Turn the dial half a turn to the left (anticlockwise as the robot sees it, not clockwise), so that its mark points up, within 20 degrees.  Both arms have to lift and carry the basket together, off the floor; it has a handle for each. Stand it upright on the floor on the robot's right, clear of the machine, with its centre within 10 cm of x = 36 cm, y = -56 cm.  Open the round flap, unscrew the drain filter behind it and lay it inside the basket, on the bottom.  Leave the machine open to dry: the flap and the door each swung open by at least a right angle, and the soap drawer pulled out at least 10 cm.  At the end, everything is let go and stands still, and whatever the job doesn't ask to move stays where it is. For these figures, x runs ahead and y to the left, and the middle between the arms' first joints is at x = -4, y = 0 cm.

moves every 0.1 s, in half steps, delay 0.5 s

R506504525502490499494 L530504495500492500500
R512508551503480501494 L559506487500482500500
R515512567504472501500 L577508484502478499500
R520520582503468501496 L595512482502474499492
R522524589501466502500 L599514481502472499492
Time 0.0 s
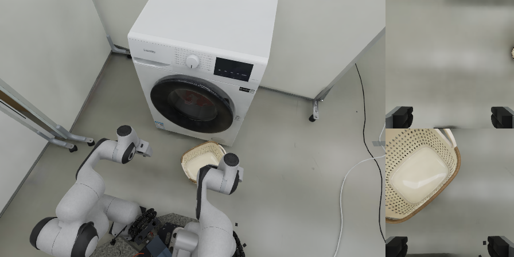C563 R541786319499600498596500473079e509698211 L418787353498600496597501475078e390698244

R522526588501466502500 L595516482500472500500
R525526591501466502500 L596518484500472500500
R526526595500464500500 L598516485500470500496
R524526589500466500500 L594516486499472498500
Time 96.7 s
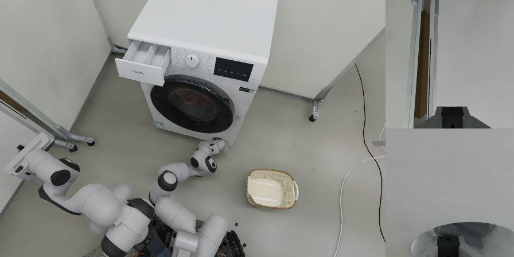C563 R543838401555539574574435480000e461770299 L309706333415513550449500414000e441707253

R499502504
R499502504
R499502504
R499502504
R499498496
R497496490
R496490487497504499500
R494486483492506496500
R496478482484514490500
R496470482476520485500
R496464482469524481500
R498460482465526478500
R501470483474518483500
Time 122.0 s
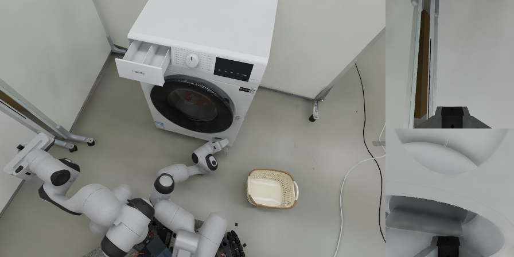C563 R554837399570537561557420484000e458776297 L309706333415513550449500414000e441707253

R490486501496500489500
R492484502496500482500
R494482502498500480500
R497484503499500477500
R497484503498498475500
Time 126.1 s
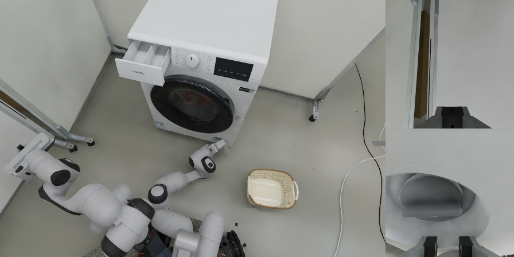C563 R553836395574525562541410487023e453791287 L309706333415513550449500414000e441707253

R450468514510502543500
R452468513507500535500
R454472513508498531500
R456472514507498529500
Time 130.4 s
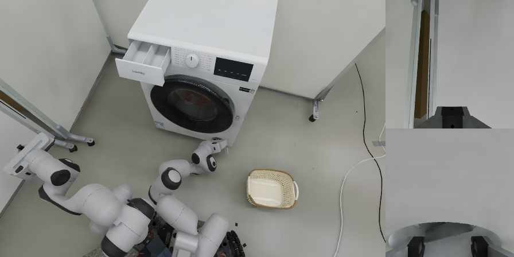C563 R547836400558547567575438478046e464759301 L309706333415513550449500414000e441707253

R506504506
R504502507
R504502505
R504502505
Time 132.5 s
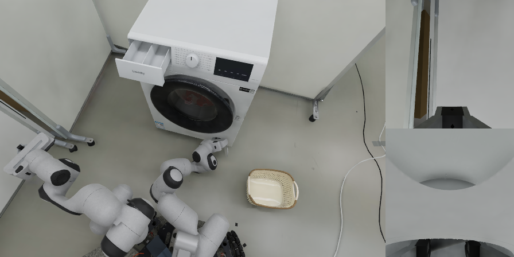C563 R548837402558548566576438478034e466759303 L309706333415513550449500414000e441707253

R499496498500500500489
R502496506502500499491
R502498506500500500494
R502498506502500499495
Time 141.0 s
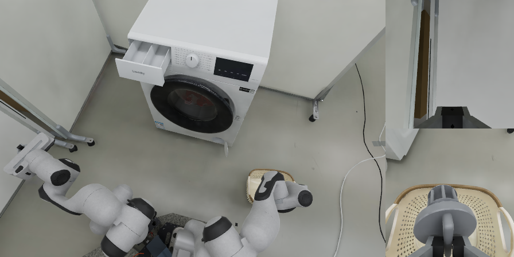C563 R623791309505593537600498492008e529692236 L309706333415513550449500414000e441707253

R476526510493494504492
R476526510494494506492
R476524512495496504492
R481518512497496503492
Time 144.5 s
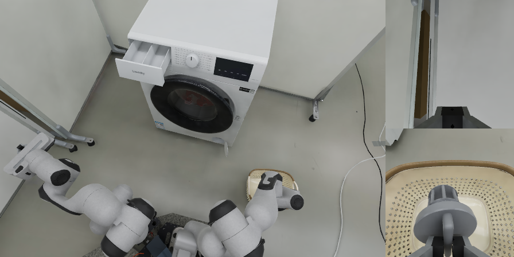C563 R621813306503593536599502487008e536694251 L309706333415513550449500414000e441707253

R521578514497494497492
R519572515497494497492
R519564515499494496492
R518552515499494498492
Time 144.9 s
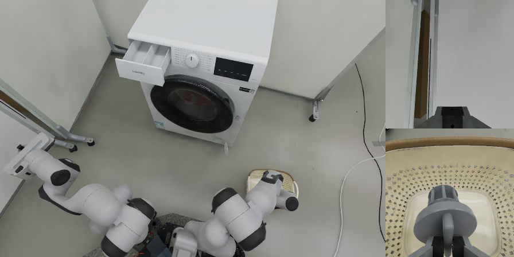C563 R621824306504593536599501486008e540697263 L309706333415513550449500414000e441707253

R516544518499494498492
R516536518501494497492
R514534518501494497492
R514528518501494497492
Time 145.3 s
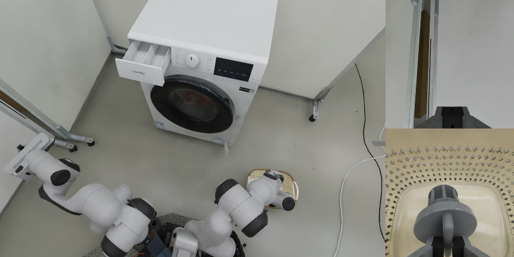C563 R621834305504594534599501486008e544702272 L309706333415513550449500414000e441707253

R512528517501494497492
R512530519501494497492
R512532517501494497492
R512528517501494497492
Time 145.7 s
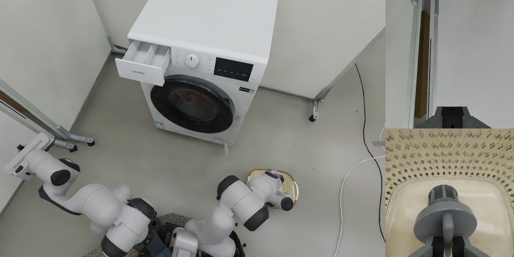C563 R622839305504594533599501486008e547704276 L309706333415513550449500414000e441707253

R512522517
R512518517
R512514517
R512512517
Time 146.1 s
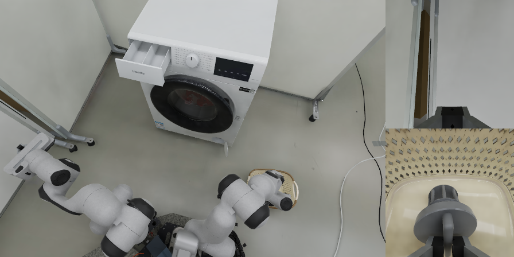C563 R622841305504594533599501486008e548706278 L309706333415513550449500414000e441707253

R512512517
R509512516
R507512510
R504508505
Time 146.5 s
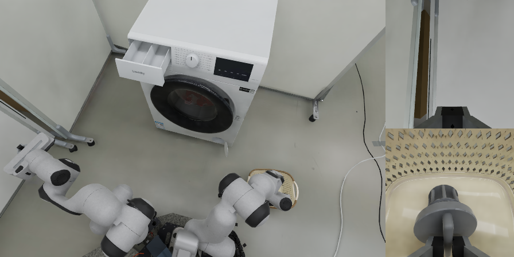C563 R622843305504594533599501487008e549707279 L309706333415513550449500414000e441707253

hold
hold
hold
hold
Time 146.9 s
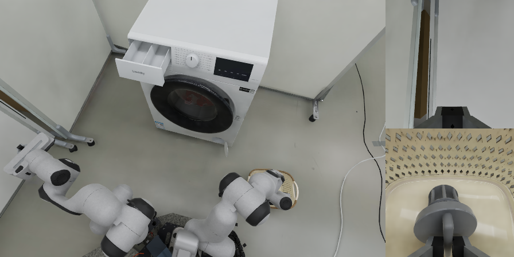C563 R623844307505594534599499488008e550708280 L309706333415513550449500414000e441707253

R498498501501500502528
R498498501501500502528
R498498501501500502525
hold
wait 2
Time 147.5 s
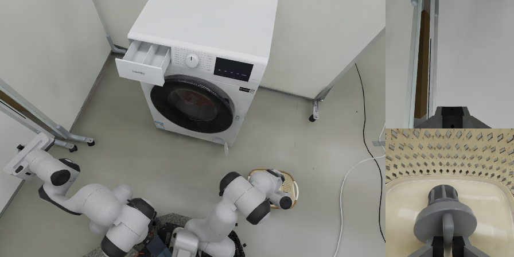C563 R623844307505594534599499489009e550709281 L309706333415513550449500414000e441707253

hold
R496474493
R493450485
R492420482
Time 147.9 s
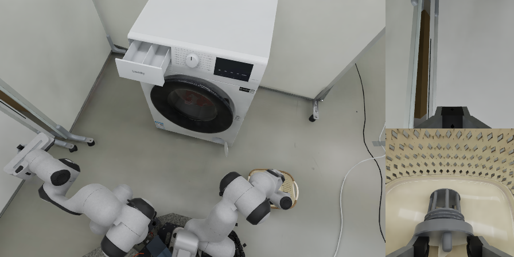C563 R623844308504594534599499489037e550708281 L309706333415513550449500414000e441707253

R488394481
R479362486
R472342492
R465332496505502503500
R462328500508502504500
R452334507511504507500
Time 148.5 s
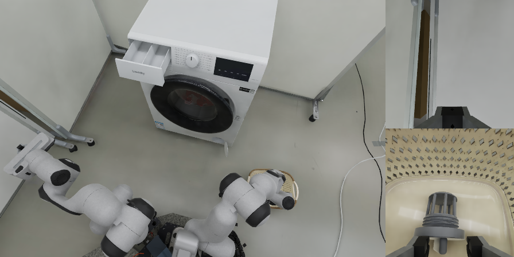C563 R625840306504594533599499490037e549706278 L309706333415513550449500414000e441707253

R445340513511504509500
R436350529513506513495
R431356539512506517495
R423364554511508522500
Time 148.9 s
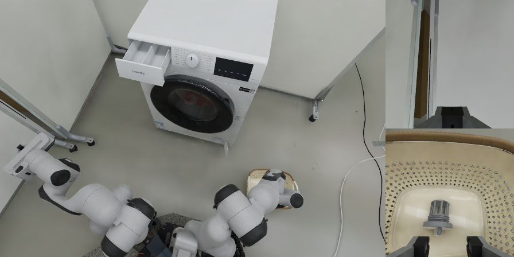C563 R627819305505595530599498490037e541697262 L309706333415513550449500414000e441707253

R420368566510508524500
R420370572508508525495
R423374573508508525495
R423376575508508525493
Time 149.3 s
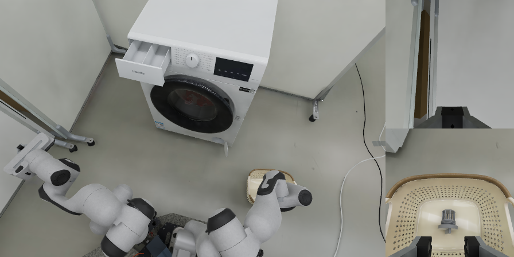C563 R622797308500594534599504488030e532693241 L309706333415513550449500414000e441707253

R425376579509508527500
R421374582510508530495
R422374584512508530495
R423374586512510530493
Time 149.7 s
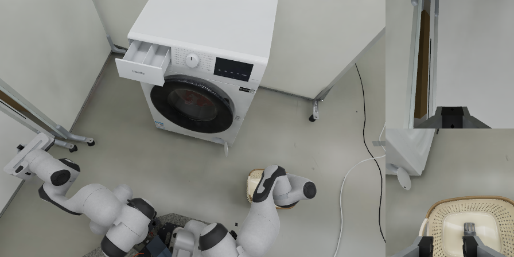C563 R611778318489591539597518486024e526692231 L309706333415513550449500414000e441707253

R424374583512510530500
R424374583510510530500
R424372583510508530500
R424374583510508530495
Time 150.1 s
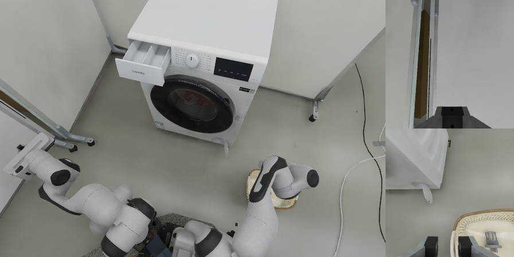C563 R601760329478588543594531484016e524693228 L309706333415513550449500414000e441707253

R427376587510508530495
R428384588508508531500
R429388592507508529500
R429400594505508528495
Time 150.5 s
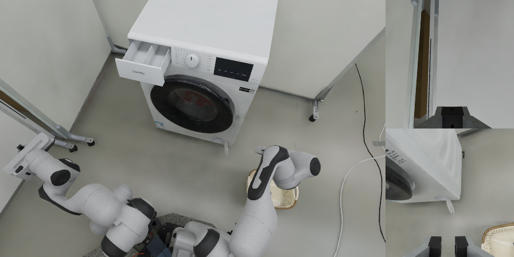C563 R590742341468581548587545482013e524693229 L309706333415513550449500414000e441707253

R429408594504508526495
R429416594505506523500
R429422592505506522500
R431432587504506520500
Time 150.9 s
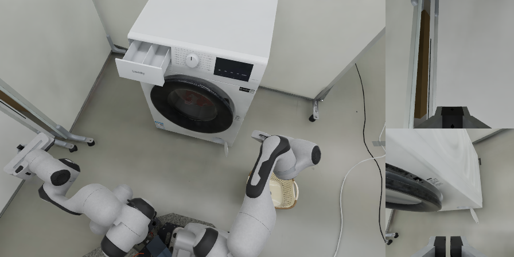C563 R579724352458573554579559483005e525692231 L309706333415513550449500414000e441707253

R440440580504506518500
R451450570503506516500
R470464552504506511500
R477468545503508510500
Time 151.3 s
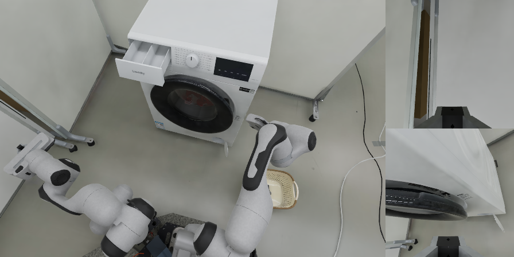C563 R568710364451566557571568483000e526692237 L309706333415513550449500414000e441707253

R479470540505508509500
R479470538505508509500
R478472536504508507500
R481476533504508505500
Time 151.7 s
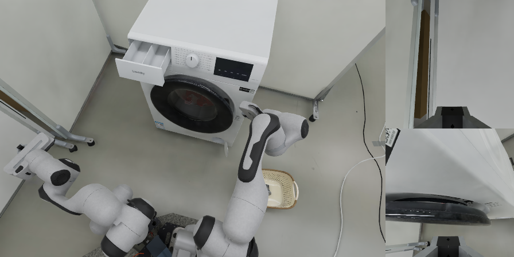C563 R558703374446561558565574483000e526692242 L309706333415513550449500414000e441707253

R483478531504506505500
R485478530504506505500
R486478530504508507500
R486478530504508507500
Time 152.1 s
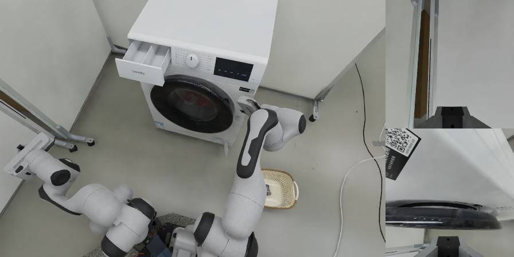C563 R555700378444559559563576483000e526692245 L309706333415513550449500414000e441707253

R489480525506508504500
R492484521505506503500
R495486516503506503500
R496488514503506503500
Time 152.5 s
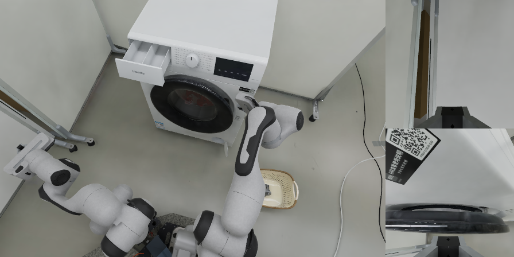C563 R553698381444558559562577483000e526692247 L309706333415513550449500414000e441707253

R496488514503506503500
R496488514503506503500
R497490511503506503500
R499494509
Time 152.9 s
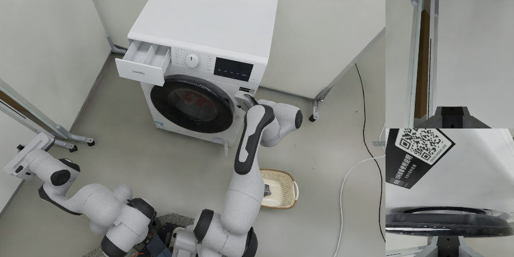C563 R552697382443557559561578483000e526692248 L309706333415513550449500414000e441707253

R499498504
hold
hold
hold
